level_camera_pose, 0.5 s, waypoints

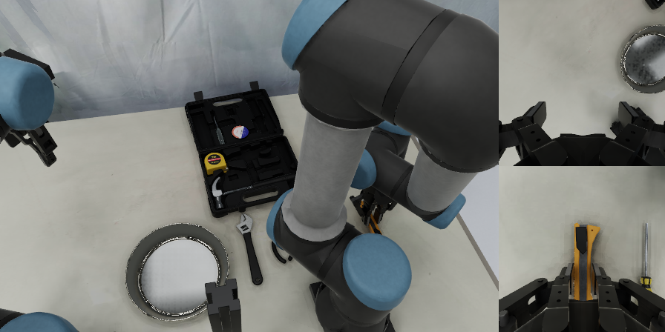R 313 853 489, 5 97 -23, -97 -1 -23, 21. L -391 547 449, 0 100 -3, 87 -1 -49, 85. Camera 883, 0 80 61, 100 -1 0
R578713372505597477403499477021 L402637362500600497587499451085

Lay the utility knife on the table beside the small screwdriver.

R579714372505597477403499478000
